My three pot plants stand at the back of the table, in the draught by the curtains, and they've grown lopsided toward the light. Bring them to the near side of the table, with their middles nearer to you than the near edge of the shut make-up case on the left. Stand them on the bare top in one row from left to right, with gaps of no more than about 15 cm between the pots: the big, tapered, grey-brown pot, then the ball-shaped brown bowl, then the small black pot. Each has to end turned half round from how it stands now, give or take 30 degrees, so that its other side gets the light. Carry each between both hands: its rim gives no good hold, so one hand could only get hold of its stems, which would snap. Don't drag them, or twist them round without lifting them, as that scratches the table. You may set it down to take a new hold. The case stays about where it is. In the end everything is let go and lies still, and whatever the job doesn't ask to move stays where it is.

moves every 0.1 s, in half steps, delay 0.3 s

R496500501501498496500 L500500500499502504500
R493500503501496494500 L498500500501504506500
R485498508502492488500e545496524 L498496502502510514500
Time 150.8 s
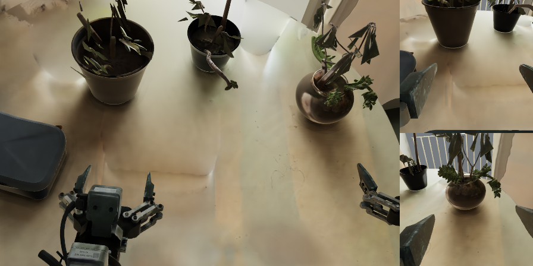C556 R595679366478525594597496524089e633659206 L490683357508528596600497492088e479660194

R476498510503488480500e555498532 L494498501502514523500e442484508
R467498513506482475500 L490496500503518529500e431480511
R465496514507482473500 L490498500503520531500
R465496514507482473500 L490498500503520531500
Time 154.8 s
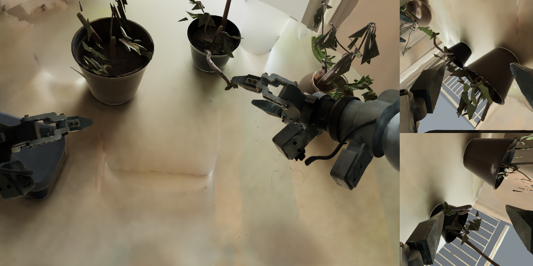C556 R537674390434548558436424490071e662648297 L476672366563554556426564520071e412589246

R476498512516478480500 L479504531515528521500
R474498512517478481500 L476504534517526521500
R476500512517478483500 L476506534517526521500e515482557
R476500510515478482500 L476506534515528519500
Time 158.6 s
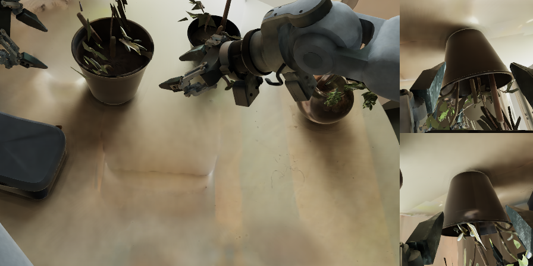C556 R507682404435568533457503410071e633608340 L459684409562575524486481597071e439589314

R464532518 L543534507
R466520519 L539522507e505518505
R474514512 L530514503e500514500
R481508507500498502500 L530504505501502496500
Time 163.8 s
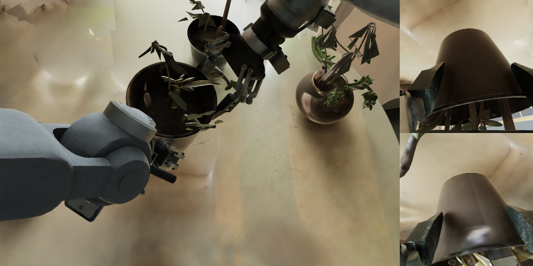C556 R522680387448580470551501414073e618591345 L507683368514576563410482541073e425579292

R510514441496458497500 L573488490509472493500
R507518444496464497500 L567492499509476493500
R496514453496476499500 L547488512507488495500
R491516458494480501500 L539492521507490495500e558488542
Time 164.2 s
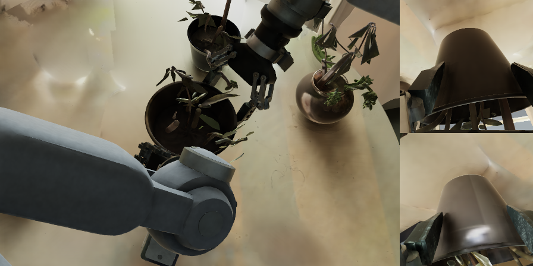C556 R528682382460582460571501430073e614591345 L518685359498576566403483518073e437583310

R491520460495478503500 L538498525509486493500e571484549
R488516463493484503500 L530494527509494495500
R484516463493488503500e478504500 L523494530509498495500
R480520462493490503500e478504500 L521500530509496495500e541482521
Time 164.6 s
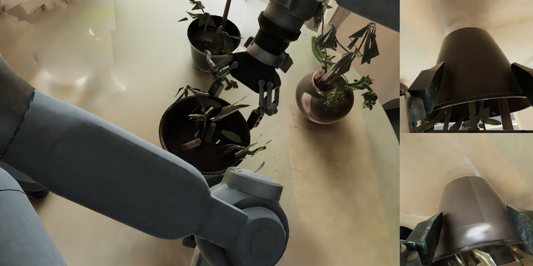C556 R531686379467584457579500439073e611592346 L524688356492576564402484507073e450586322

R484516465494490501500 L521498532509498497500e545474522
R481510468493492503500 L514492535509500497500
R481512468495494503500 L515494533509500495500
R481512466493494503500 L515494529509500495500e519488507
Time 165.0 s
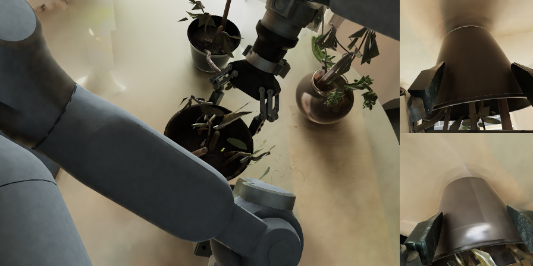C556 R532689379469584456581499441073e609593346 L525691355490576564401483504073e457585326

R483510469493494503500 L514494527507500497500e519484507
R487510471495494503500 L512496524507502497500
R489510472496494501500 L510498522505502497500
R489508472496494501500 L513494520
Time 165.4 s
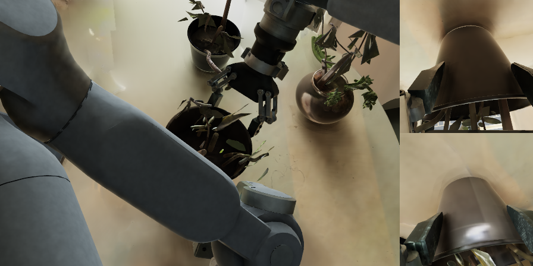C556 R532691379468584456581500441073e608594346 L525693355489576564401483503073e460584327

R489506472494494501500 L515492521505502497500
R489504472494494501500 L515490521505500497500
R489504472496494501500 L513490520505500497500
R489504470496494501500 L513490520505502497500
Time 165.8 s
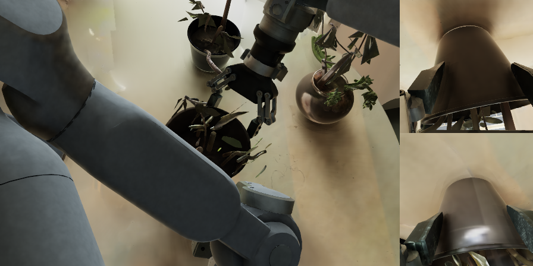C556 R531692380468584456581500441073e608595346 L525693356489576564401483504073e461583328

R489502470494494501500 L513490520505502497500
R489502470494494501500 L513490520507502497500
R487502471493494503500 L513490520507500497500
R487502471493494503500 L513490520505500497500
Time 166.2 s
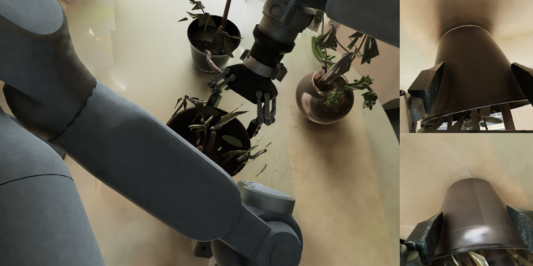C556 R531692380468584456581500442073e607595346 L525694356489576564401483504073e461583328

R489502472496494501500 L513490520505502497500
R489502472496494501500 L513490520505502497500
R487502471496496501500 L513490520505502497500
R487502471494496501500 L513490520505502497500
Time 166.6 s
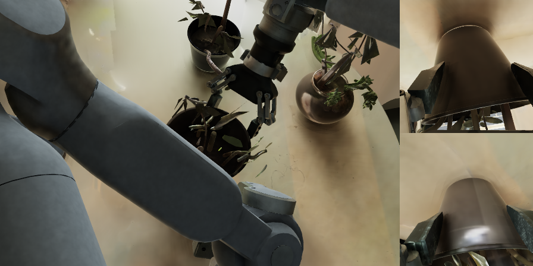C556 R532692380468584456581500442073e607595346 L525694356489576564401483503073e461584328

R494500485498496502500 L507494509502500498500
R500500500500500500500 L500500500500500500500
R508492512 L501492484
R516482523 L501484470
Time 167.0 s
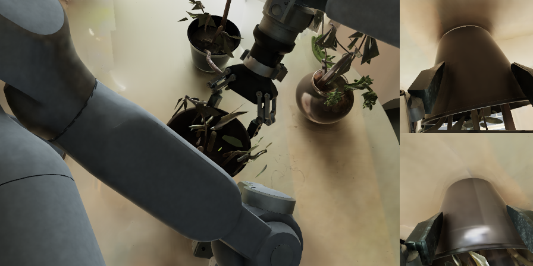C556 R531692379468584456581500442072e607595346 L525694356489576564402483504073e461583328

R515468521502506498500 L498490473500508498500e499476496
R509458510505514497500 L496502487498516498500e484472487
R514440502507520495500 L479508492498522500500
R522430502507524495500 L475510492498528500500
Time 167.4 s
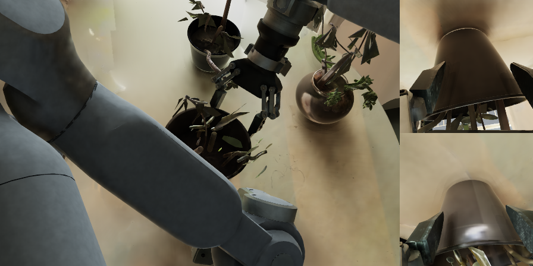C556 R533689382468584456580499440071e609592346 L526692352492576565401484506071e460582327

R520442499505518497500 L475508490496522501500
R521448495502520498500 L475506494496524501500
R525448494500526498500 L476506500498532498500
R534450494500528502500e564444472 L465508502498534500500
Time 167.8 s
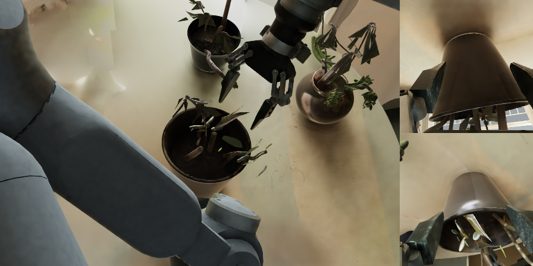C556 R537677383465587465570500429071e619582344 L522694350503577564404485523071e452575320

R534458492499528504500e564452468 L467506505496534501500
R543474487498526502500 L465504514498534502500
R535480484497526506500 L466502523500534500500
R534488479497526508500 L463502524500532502500
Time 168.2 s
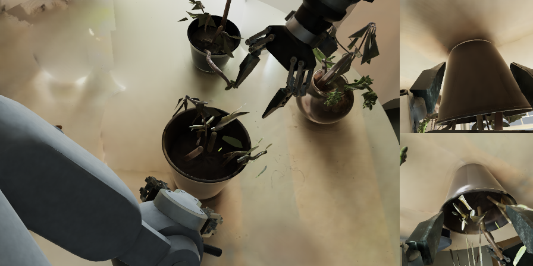C556 R542668382457586473554500416071e631574339 L519695349522578558414488549071e442567310

R533494475499526508500 L465500529500532502500
R529500470499526508500 L468500531500532502500
R526504466496526510500 L468500533500532502500
R524508464498526512500 L474498534500534500500
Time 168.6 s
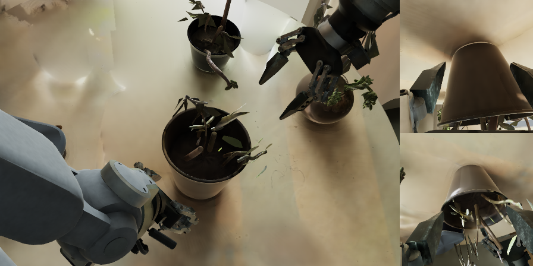C556 R549665380449584482536501407071e645571332 L515695351538579549431490571071e438560301

R520512463498526510500 L475498538502534500500
R515516458498526510500 L475498538502534502500
R511518459500526510500 L477498539500536502500
R507520457500526510500 L481498539500536500500
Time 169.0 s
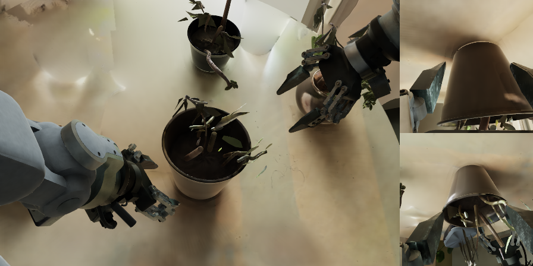C556 R554666375440579493516503401071e660573322 L511695355550579536452491587071e438556300

R504524454498526510500 L483498542502534500500e512516524
R498526453498526510500 L487498540502534502500
R496528455501528508500 L491498539502534500500
R489530456501528508500 L493496539502536500500
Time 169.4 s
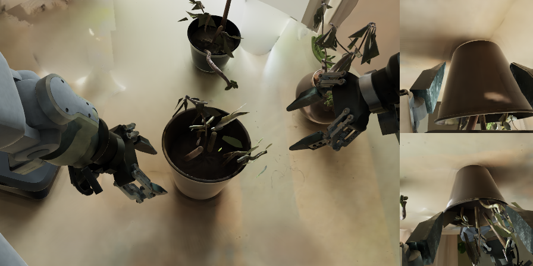C556 R555670369434575507495505400071e671578313 L508695360558579519478492597071e442557304

R486530453500528510500 L491498539500536502500
R483532457501530508500e520544479 L495496540500536502500
R479532456501530508500e510544491 L495494540502536502500
R471530458500532510500 L498494538501534504500e513542529
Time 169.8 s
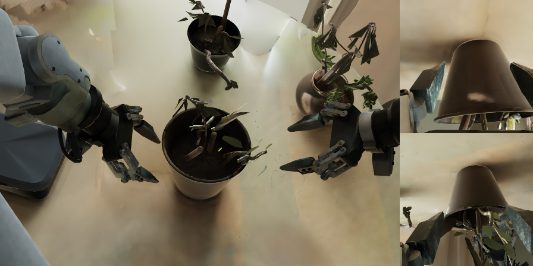C556 R554675363433570524472507404071e677585307 L507694365561579502505494600071e446562311

R468530460500534510500 L500492538501534504500e509548528
R464530459501532508500 L506488537500530502500
R462530461500530510500 L506490536499528504500
R461526465500528510500 L507490530501524504500
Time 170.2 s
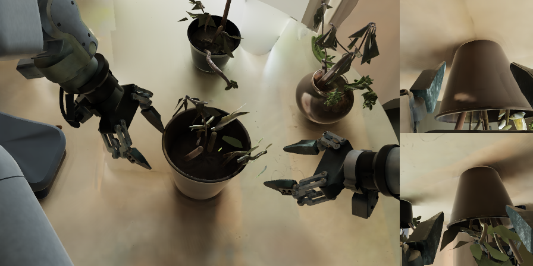C556 R550681358438565544447507415071e676594308 L506693370558580484532495594071e452568318

R467524470499524508500 L504490525501518504500e506534513
R468518474499518506500 L503490519499514504500e495536507
R481512483499508504500e477540516 L509492516
R482508485499506504500e482536511 L506494513502504500500
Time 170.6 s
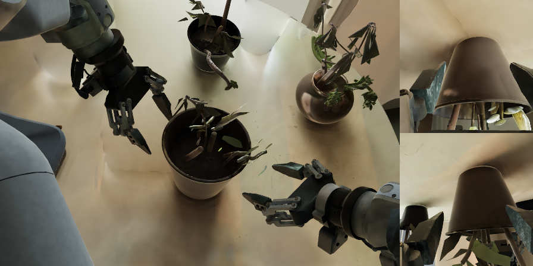C556 R545686354446560559429505430071e669603317 L506691374550582473550498587071e456574323

R487506492499512504500 L503496509500506502500
R482506489499512504500 L505494509500506502500e499520504
R483508491499510504500 L505494509500506502500e494522501
R487508494500506502500 L507494509
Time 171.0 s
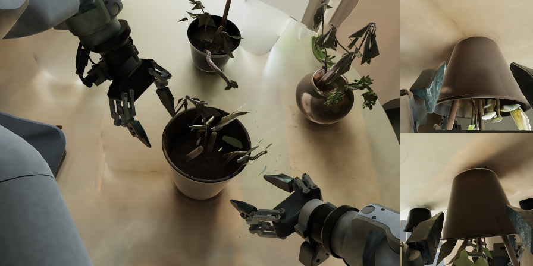C556 R542687352450558564423504436071e662611322 L507690376548582470554499584071e456579324

R490506496502508502500 L504494511502502500500
R489502496501510504500 L503496507500504502500
R491504492 L503496505
R494502497 L503498505
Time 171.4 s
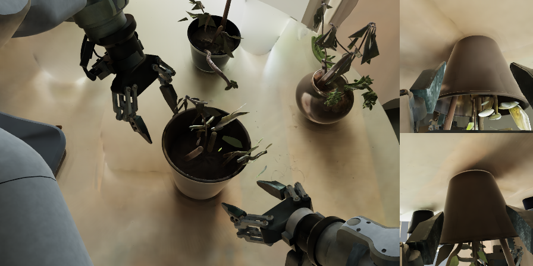C556 R539689351453557568419503442071e657616325 L507689377546583468557500582071e457581325

hold
hold
hold
hold
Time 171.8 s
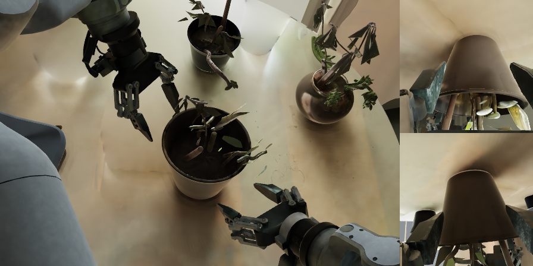C556 R538689350454557569418502443071e654619327 L508689377545583467558501582071e458581326

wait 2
R489504514 L511508496
R479510531 L520516491
R476510536 L528520480
R478510535 L528522476
R483506528 L524516478e489508496
R486504520 L519510483e485512493
R491496515502498500500 L519504485499500496500
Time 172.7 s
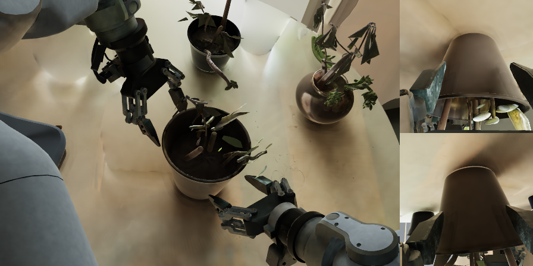C556 R534692356454557569417501444071e651619328 L512692375546583468557500582071e458582326

R493490517504500501500 L519502483
R493486519506500503500 L524500478497504495500
R490482521506500503500 L529498474495506495500
R488470522508500503500 L533490473495506493500
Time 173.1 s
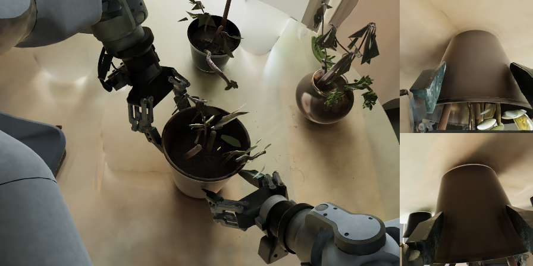C556 R532692358454557568418501443071e650619329 L513693374546584469556500583071e456583325

R488458524507500505500 L535480471495508493500e492504497
R488438522507500505500e509488497 L533460471495508493500e489492492
R488422520507500505500 L533448471495508493500
R486436520507500505500 L531464471495508495500
R486456522509500506500 L533486473495506495500
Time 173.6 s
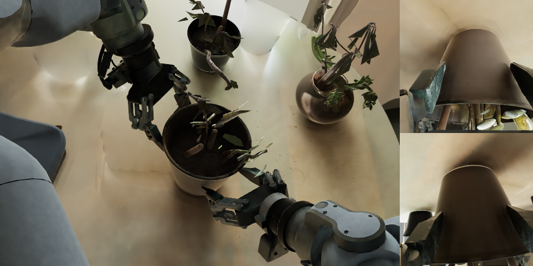C556 R532690359454557568418502443072e650619329 L514690375546583469556499583072e455582324

R487470518507498505500 L532500469495506495500
R489470518507498505500 L532500469495506495500
R489470518507500505500 L532498469495508493500
R487470518507500505500 L531498471495508495500
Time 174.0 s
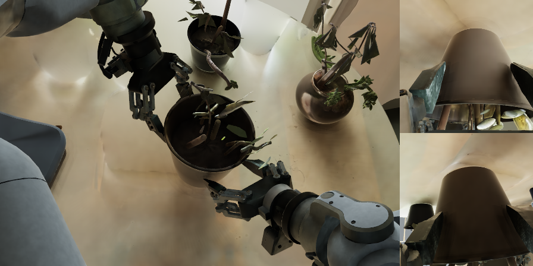C556 R532686359454557568418502443072e651617329 L514685375546584470556499583072e454580323

R486470520507500505500 L531500471495508495500
R486470520507500505500 L529500470495508495500
R483470517507496505500 L526498468495504495500
R481470515507492505500 L522498465495500495500
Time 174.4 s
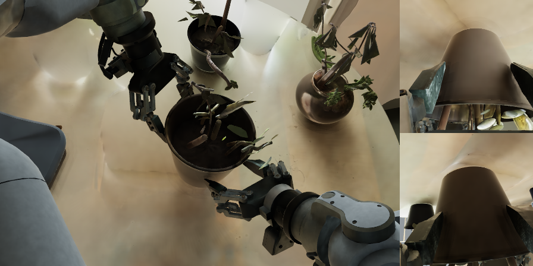C556 R533686359454557568417502444072e652617329 L514685375546583470556499583072e453580322

R478470512507480505500 L513498458493490493500
R474470510507472505500 L506498452493482493500
R470470507508468503500 L503494446495476491500
R469472505508464503500 L506490442495472491500
R467472503505462505500 L508488442495470491500
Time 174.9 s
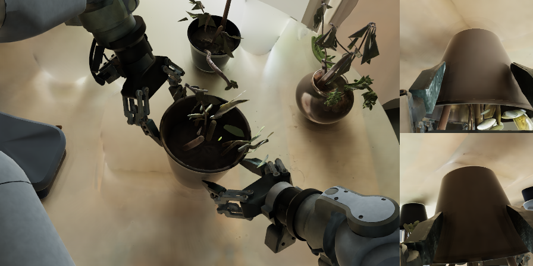C556 R530685358446557562425501434072e655613327 L510686372549583474546500589072e447578318

R469474501505462505500 L511486445496472489500
R468474499505460505500 L513484445496472489500
R466476494503460505500 L513484445498472489500
R463476492503460505500e499486504 L515482446498472488500
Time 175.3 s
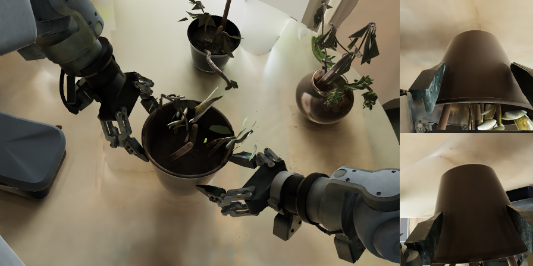C556 R526684358432556547445502417072e660606325 L503686366556582488521500598072e434575305

R459478489503460505500e490490509 L515480448498470488500
R458478487501462504500 L515480450500470490500
R454480482501460504500 L512478451502472490500
R453480480501458504500 L512478453502472488500
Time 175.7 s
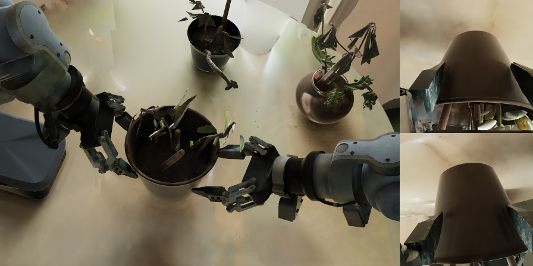C556 R522684357421556527469502405072e661602325 L498687358559581503494500600072e423575288

R451482476501458506500 L512478453502470488500
R448484473501458506500 L510478455504470489500
R446484469499458504500 L509478457504472489500e479546387
R445486466499458504500 L509476459506472491500e488564380
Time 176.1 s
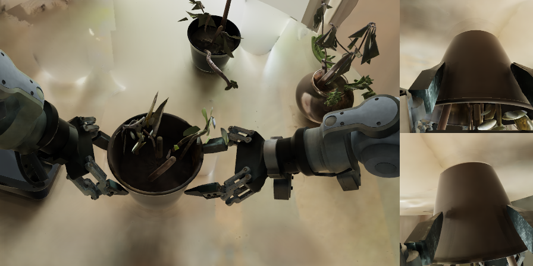C556 R516684357417556505496502400072e655600330 L493687351557580519468500595073e415580267

R443486464499458504500e431508537 L507476461506470491500
R440486461497458504500 L507476461506470491500
R438486461497458506500 L504476466508470491500
R438488461499458506500 L505472468510470491500
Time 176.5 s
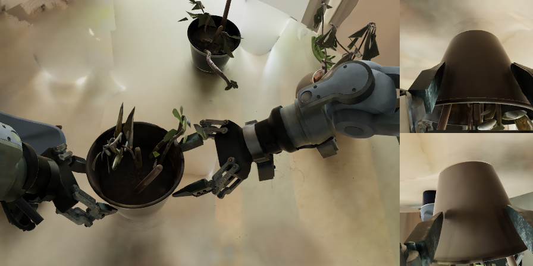C556 R508684354419556482523502403072e643599337 L487687342552578534444501583073e413595242

R439492455497458504500 L503472468509470493500
R439494451497458504500 L503472468509470495500e553532403
R440494449497458504500 L503472472509470497500e549508415
R444498448495460503500 L504476474509472497500
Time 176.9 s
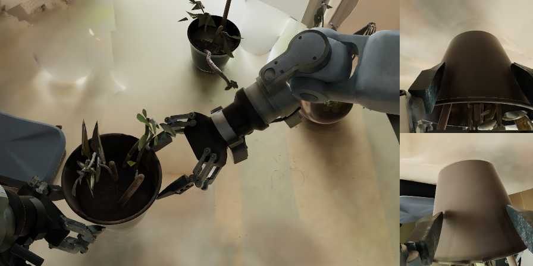C556 R499683352426556462548502412072e627601342 L482688335543577548424502565073e421614216

R448502449495462503500 L507478481509474497500
R458508450496468501500 L512484488507480497500e522486463
R465512454496472501500e428540492 L515488496506484499500e503470482
R473516457495480503500e449542491 L516492503508492499500
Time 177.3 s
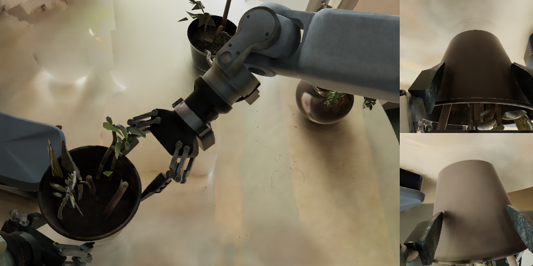C556 R490684348438555445568503426073e608605345 L478688328529577557410501544073e430618200

R478514460495486503500 L519492509509498497500
R484508461495490503500 L522488514509500497500e481470515
R486504463495492503500 L520486516509502497500e472460524
R488506463493494503500 L520488514509504497500
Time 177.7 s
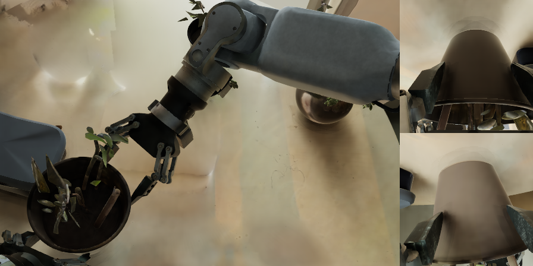C556 R487688347444556439575503434073e598610344 L477691325522577559406500535073e432615196

R488506463496494501500 L520488516507504497500
R491506468496494501500 L518488513507504497500e480474521
R491504470496494501500 L516490513507504497500e478468523
R491504472496494501500 L514490511504504499500
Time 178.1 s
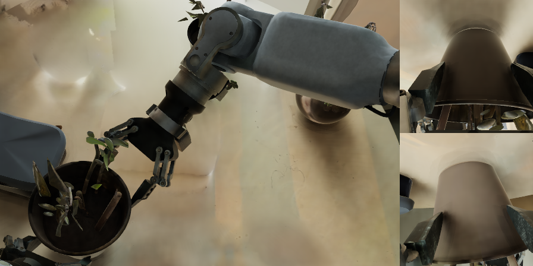C556 R487690347444556439575503434073e596612344 L477693325522577560406500534073e429610198

R491500470498494502500 L515488509
R491496468496494501500 L515486509
R492494466496494501500e496512497 L515486509
R492494466495494503500 L515486509505502497500
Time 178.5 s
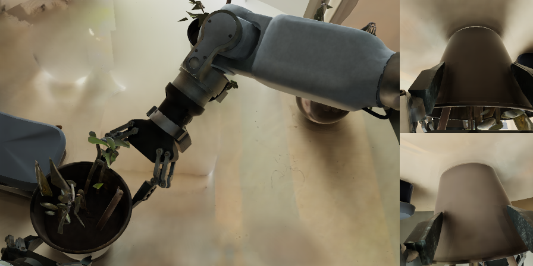C556 R487692348445557439575503434073e596613344 L477694325522577560406500534073e427607201

R492492466495494503500 L515486509505502497500
R491492468495492503500 L515486509505502497500e495494505
R491492468495492503500 L515486509504502499500e495492505
R489492468496494501500 L513486508504504499500
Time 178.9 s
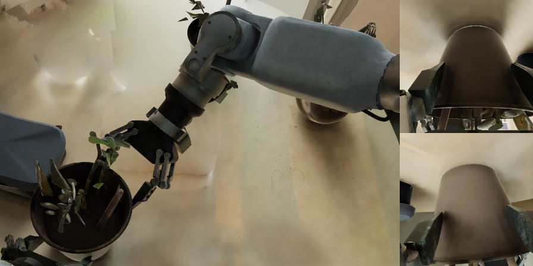C556 R487692347444557439575503434073e596614344 L477694325522577560406500534073e427606201

R489492468496494501500 L513486508506504499500
R489492470496494501500 L512486510506502499500
R491492470495494503500 L514486511
R491492470495494503500 L514486511
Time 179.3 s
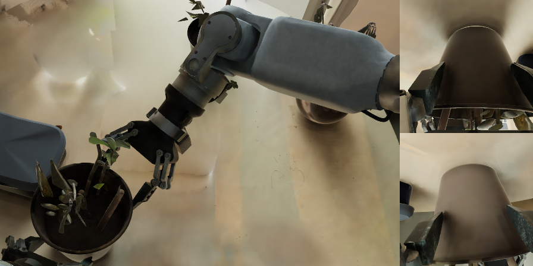C556 R487692347445557439575502434073e596614343 L477694325522577560406500534073e426606201

R491492470495494503500 L512486510
R494496485498498502500 L507492505502502498500
R500498502500500500500 L502500502498500498500
R510492512 L496492487
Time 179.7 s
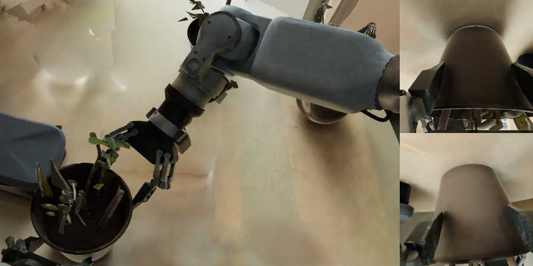C556 R487692347445557439575503434073e596614343 L477694325522577560406500534073e427605200

R521486522 L491482472e520464465
R533490520502504500500 L489472472502504500500e522454463
R540494515502510498500 L491466480504512499500
R558494506503512494500 L486450485506516499500
R571494502505514493500 L482442487508518499500
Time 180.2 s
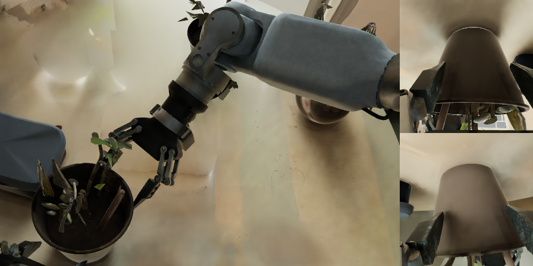C556 R490691350444556439575503434071e600612344 L476691321524576560406501535071e430601196

R565494501503512494500 L483448491508516499500
R565494499503512494500 L489452496506514499500
R569494502503516492500 L496446501508518499500
R570494504503516494500e586482482 L495448503508518501500
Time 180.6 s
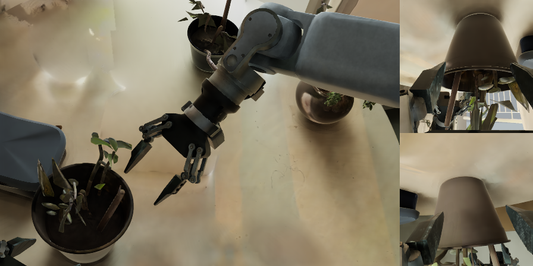C556 R502690352440560447568503427071e615608344 L475680318534573560412501548071e436596189

R570494504503514494500e581486477 L500452510508516501500
R570492504501516494500 L511450518508516501500
R564492505503514494500 L515456519506516501500
R566494507503514494500 L520460524506516503500
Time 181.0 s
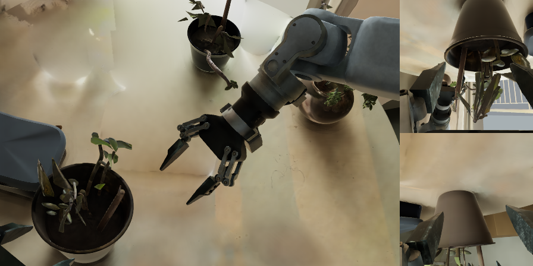C556 R515689353437564455559502419071e631603341 L475670318542569559419499559071e437595187

R572494508501516492500 L526462529508516503500
R567494509501514492500 L528464527508514503500
R565494511503514494495 L531470530506512503494
R569494514503514494495 L539474535504514503494
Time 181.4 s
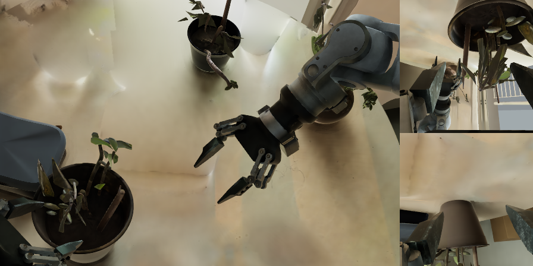C556 R529688355436567464550501413071e645600336 L480661322548567556427496568071e433596192

R567496511501514494500 L537476533506514503500
R564496515501514494500 L536482537505512505500
R570496516501514494500 L542486542503512505500
R566496517503514494500 L540488539503512505500
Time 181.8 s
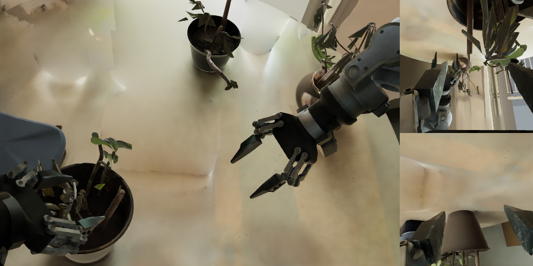C556 R542687358435570472541501409067e656596329 L487656329553566553434492575066e425598202

R564496517503514494495 L538494541503510505500
R566494517501514494495e542500458 L545498546503510505500
R564496519501512494500e537504462 L544500540503508505500
R560494518501512496500 L544506542501508504494
